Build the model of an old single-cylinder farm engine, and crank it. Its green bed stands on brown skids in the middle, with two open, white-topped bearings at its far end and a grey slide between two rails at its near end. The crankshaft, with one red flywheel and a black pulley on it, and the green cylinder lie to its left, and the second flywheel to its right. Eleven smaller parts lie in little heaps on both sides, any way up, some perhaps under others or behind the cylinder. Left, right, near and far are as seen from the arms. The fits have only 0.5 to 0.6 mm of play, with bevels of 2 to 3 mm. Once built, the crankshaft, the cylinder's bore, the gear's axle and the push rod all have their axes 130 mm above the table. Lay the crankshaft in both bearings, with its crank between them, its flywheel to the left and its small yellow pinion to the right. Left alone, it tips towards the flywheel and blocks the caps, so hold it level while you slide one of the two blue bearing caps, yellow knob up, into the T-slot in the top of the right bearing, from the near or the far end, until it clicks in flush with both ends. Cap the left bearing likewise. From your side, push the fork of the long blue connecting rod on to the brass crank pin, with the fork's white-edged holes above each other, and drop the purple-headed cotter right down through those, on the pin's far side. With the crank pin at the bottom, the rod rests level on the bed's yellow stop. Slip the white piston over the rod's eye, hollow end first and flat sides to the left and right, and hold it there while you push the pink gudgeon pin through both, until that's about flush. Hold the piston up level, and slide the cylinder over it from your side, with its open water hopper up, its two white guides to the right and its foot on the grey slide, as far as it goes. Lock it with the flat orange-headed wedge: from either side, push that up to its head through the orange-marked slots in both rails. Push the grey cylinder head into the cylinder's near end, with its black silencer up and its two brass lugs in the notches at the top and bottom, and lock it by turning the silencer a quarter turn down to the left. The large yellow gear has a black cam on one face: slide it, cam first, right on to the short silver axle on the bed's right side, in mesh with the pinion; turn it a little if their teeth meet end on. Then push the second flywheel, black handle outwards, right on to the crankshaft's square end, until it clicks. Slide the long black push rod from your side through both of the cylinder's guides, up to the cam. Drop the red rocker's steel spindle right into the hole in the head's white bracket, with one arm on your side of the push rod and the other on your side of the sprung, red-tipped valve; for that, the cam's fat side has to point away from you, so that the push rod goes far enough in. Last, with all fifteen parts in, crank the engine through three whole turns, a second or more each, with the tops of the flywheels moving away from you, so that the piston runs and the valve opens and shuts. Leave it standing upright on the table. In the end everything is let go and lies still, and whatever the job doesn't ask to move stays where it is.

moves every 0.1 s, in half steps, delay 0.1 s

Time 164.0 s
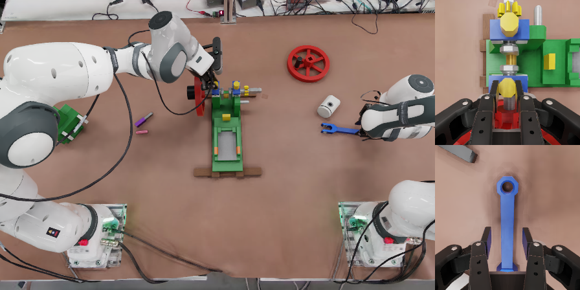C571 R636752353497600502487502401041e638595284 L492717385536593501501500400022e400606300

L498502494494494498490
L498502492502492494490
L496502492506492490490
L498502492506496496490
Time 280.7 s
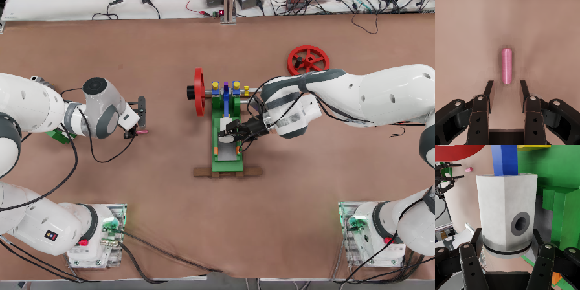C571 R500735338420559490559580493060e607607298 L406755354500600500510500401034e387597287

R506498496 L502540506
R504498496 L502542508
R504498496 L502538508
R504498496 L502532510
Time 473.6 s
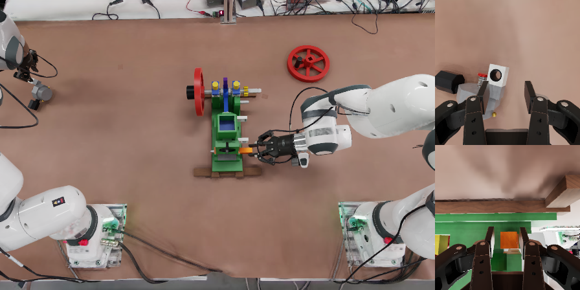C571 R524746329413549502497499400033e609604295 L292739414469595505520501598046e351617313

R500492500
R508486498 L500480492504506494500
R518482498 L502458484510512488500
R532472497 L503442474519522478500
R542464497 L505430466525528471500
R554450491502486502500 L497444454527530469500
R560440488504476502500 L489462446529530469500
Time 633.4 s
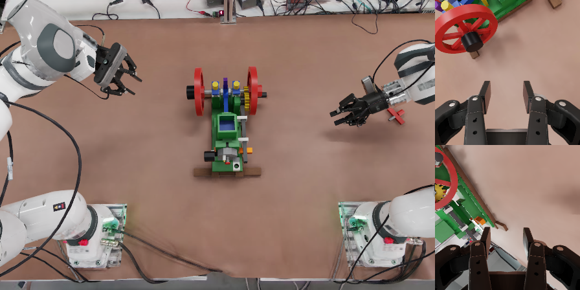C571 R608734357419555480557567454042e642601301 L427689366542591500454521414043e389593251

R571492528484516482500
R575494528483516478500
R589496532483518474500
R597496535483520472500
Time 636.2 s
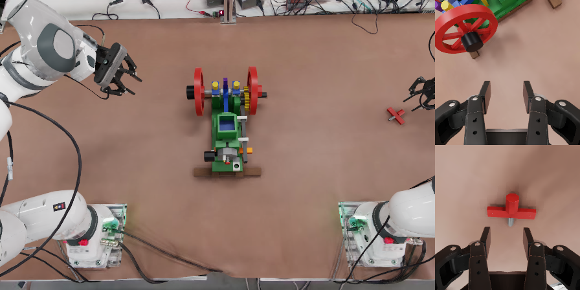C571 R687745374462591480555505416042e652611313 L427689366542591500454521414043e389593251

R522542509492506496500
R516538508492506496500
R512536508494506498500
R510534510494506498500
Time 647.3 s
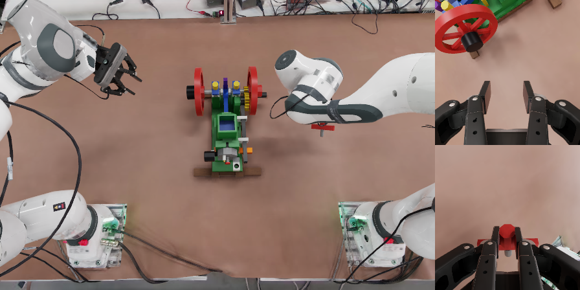C571 R588725351558581490574443465020e617599287 L427689366542591500454521414043e389593251

R432432490538478489490
R432430488540476491490
R430428486542476495490
R438432486540478497490
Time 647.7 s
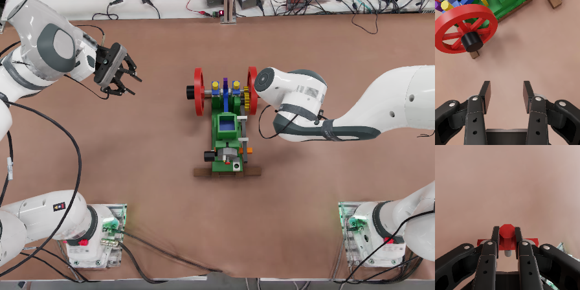C571 R578719348561579506576444466020e615598283 L427689366542591500454521414043e389593251

R438430484540476499490
R438428484542476501490
R442434484540478503490
R441432480542476507490
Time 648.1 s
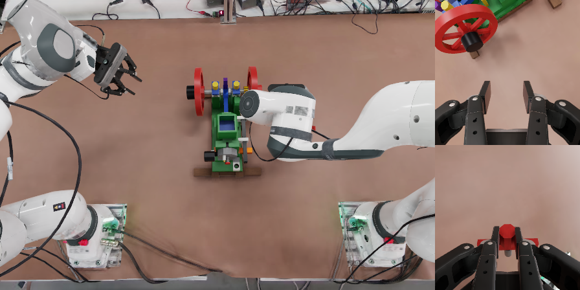C571 R567712344560576525579449467020e615597279 L427689366542591500454521414043e389593251

R437430476544476509490
R447436479540478509490
R447436473540476511490
R445436471540476515490
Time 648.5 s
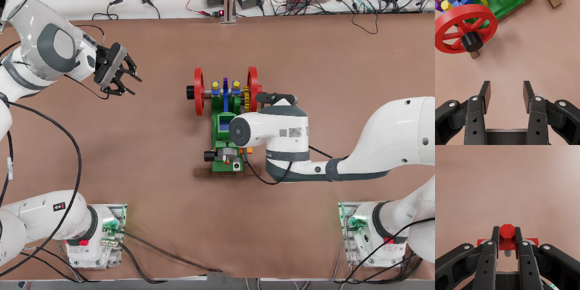C571 R556706340554573542584455470020e616596274 L427689366542591500454521414043e389593251

R451440473538476515490
R445438469538476519490
R441438464537474521490
R441442464535476521490
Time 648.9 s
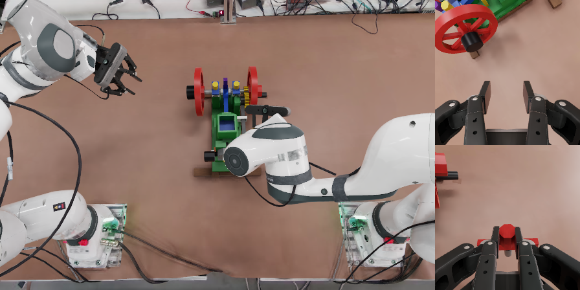C571 R547700335545569557589463474020e617595271 L427689366542591500454521414043e389593251

R437446460533474523490
R433448458531474525490
R435452458529476525490
R433454454527476527490
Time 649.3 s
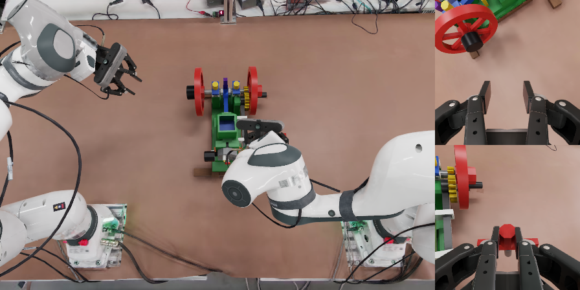C571 R535695328532564570595474481020e618595267 L427689366542591500454521414043e389593251

R429456452527476527490
R429458452525476527490
R425468448523478527490
R421476444521478527490
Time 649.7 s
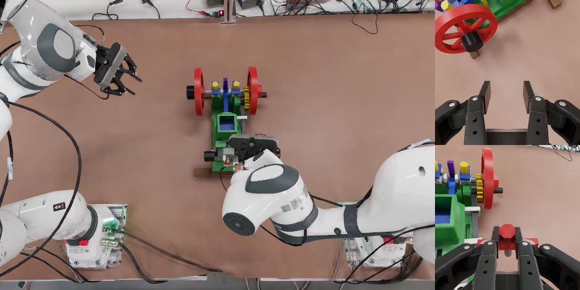C571 R527692321521560577598482488020e618595265 L427689366542591500454521414043e389593251

R423484448517480524490
R423508448515482522490
R421528450515484522490
R431548462513484522490
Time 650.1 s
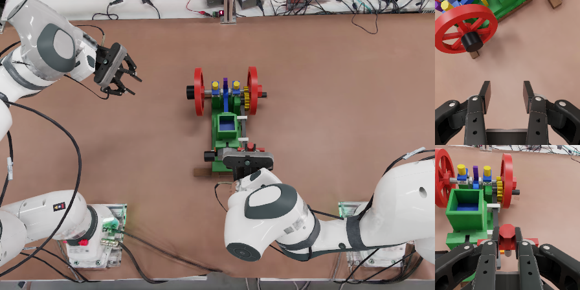C571 R518694312509556582600491496020e614596265 L427689366542591500454521414043e389593251

R441560472513484522490
R456560485510488518490
R470554491508492514490
R480532493506492512490
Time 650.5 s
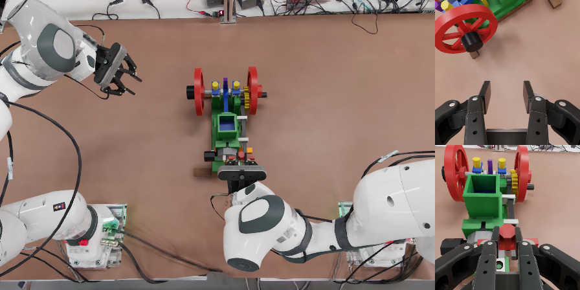C571 R513704310504554584600495498020e608598266 L427689366542591500454521414043e389593251

R482522492506492512490
R482516492506492512490
R484512494506494512490
R484512492506494512490
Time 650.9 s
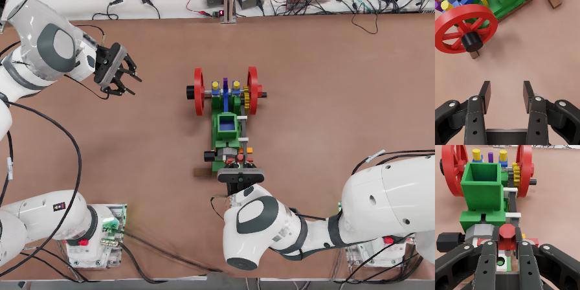C571 R513708310504554584600495498020e605599268 L427689366542591500454521414043e389593251

R484512492504494510490
R484512492504492510490
R482512494506492510490
R482512494506492512490
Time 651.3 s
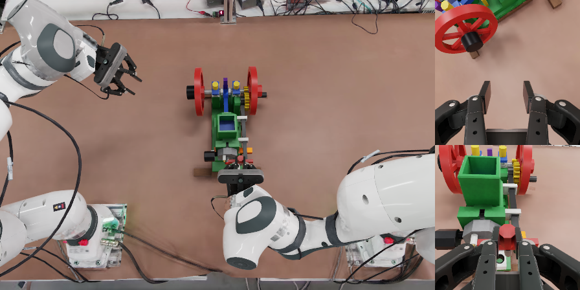C571 R513710310504554584600495499020e604600268 L427689366542591500454521414043e389593251

R484510494506494512490
R484504494504494512490
R484498494504494512490
R482494494504494512490
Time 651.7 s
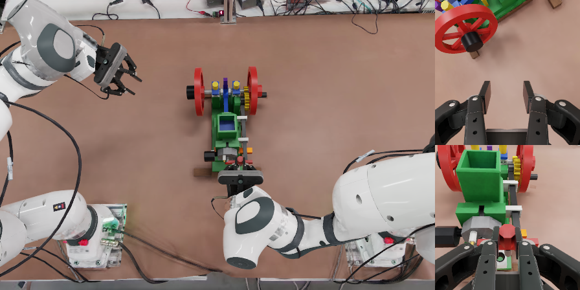C571 R513713310504554584600495498020e602601269 L427689366542591500454521414043e389593251

R482492494506492512490
R482492494506492510490
R484492494504492510490
R484492494504494510490
R484492494504494510490
R484492494504494510490
R484492494504494510490
R484492494504494510490
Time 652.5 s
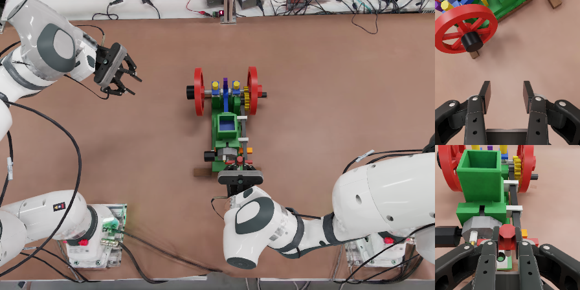C571 R513712310503554584600496499020e602601269 L427689366542591500454521414043e389593251

R488492494504494510490
R494494496504496506490
R500496498
R502498500
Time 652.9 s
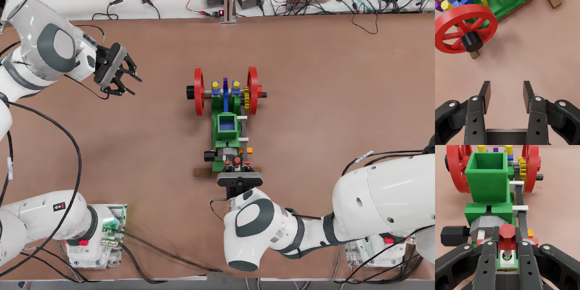C571 R511712309500553585600499501020e602601268 L427689366542591500454521414043e389593251

R504498502
R504498502
R504498502
R504498502
R504498502
R504498502
R504498500
R502496500
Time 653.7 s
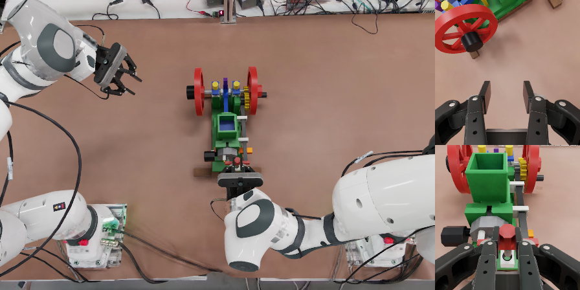C571 R511712309499552585600499501020e602601268 L427689366542591500454521414043e389593251

R502496500
R502496500
R502496500
R502500502504500502490
R500506502506500504490
R502510502506500504490
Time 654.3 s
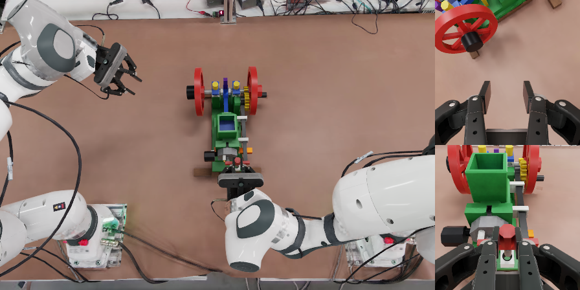C571 R511712309498552586600501501020e602601268 L427689366542591500454521414043e389593251

R502516502
R500518500
R498518502
R496518502
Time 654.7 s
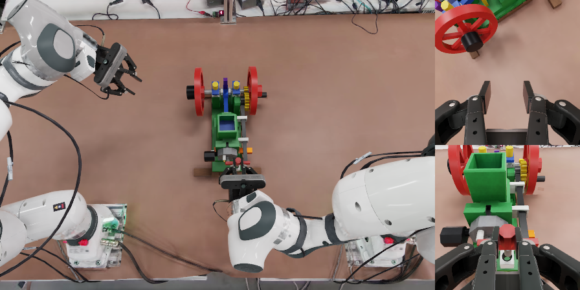C571 R511714309497550586600502502020e602601268 L427689366542591500454521414043e389593251

R496518502
R496518500
R496518500
R496520500
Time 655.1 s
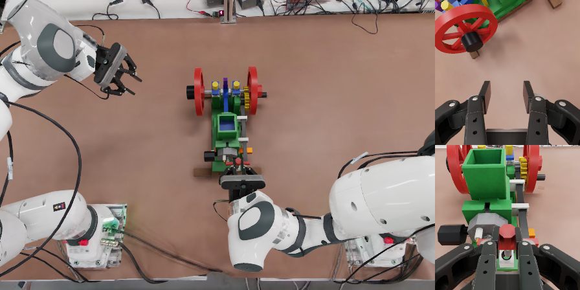C571 R512715310497550586600502502020e600602269 L427689366542591500454521414043e389593251

R496520502
R496516502
R496512500
R496510500
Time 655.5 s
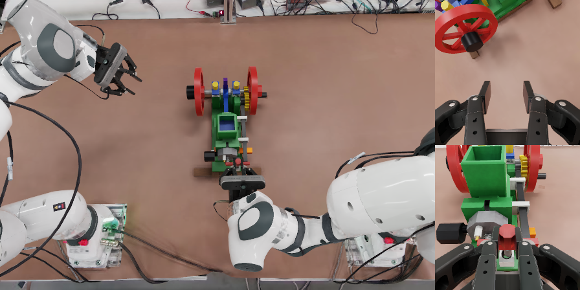C571 R511717310497550587600502502020e599602269 L427689366542591500454521414043e389593251

R496510500
R496510500
R496510500
R496510500
R496510500
R496508500
R498506500
hold
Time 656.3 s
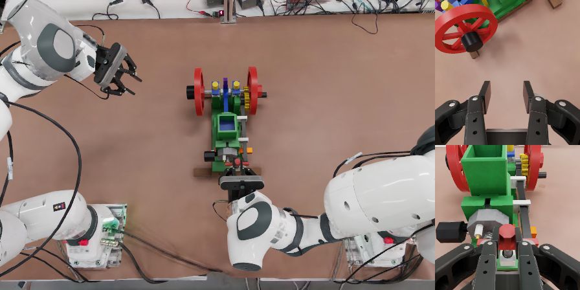C571 R511718310498550587600502502020e598603269 L427689366542591500454521414043e389593251

hold
R500494500
R500492498
R502492498
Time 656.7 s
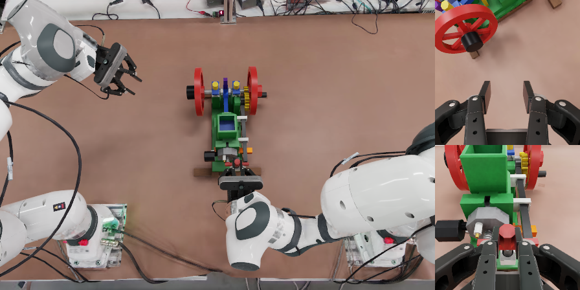C571 R511719310498550587600501501020e597604270 L427689366542591500454521414043e389593251

R502494498
R502494498
R502494500
R502494500
R502500500
R502506500
R502508500498500500490
R502512500
R500514500
R500516500
R500518500
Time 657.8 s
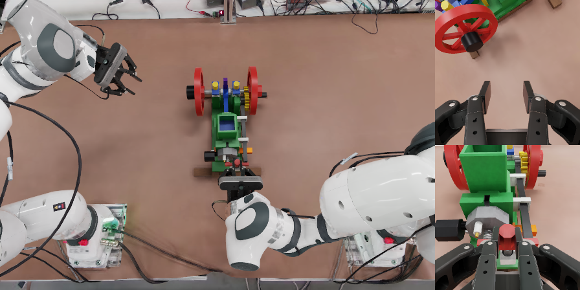C571 R511720310499550587600501501020e597604270 L427689366542591500454521414043e389593251

R500518500
R500518500
R500518500
R500514500
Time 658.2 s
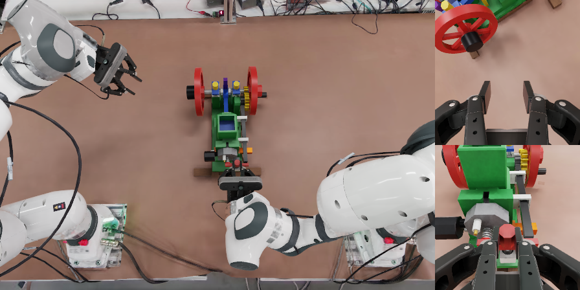C571 R511722310499550586600501501020e596605270 L427689366542591500454521414043e389593251

R500510500
R500506500
R500504500
R500504500
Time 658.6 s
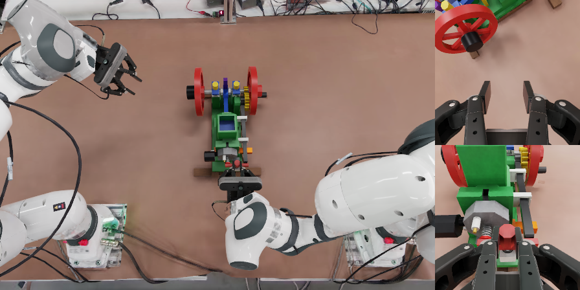C571 R511723310499550586600501501020e595605270 L427689366542591500454521414043e389593251

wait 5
R500502500498500500514
R502502498498500500513
R502500498498500500513
R502500500498500500506
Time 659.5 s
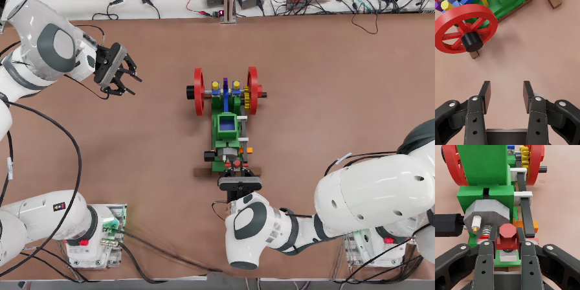C571 R511723310498551586600501501033e595605270 L427689366542591500454521414043e389593251

hold
R504498500
R504498500
R504496500
R504496500
R504496500
R504496500
R504494500
R504492502502500500500
R504492502
R504492502
R504492502
R504492502
R502492502
R502492502
R502492502
R502492502
R502492502
R502492502
R502492500
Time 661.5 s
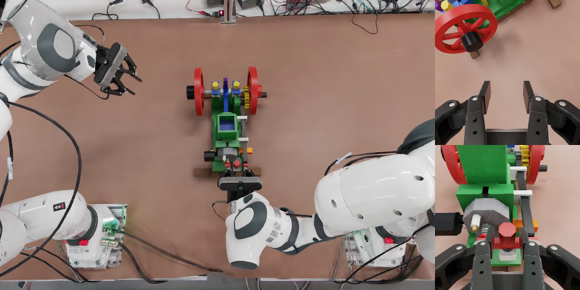C571 R511723310499551586600501501033e595605270 L427689366542591500454521414043e389593251

R500494500
R500494500
R502496498
hold
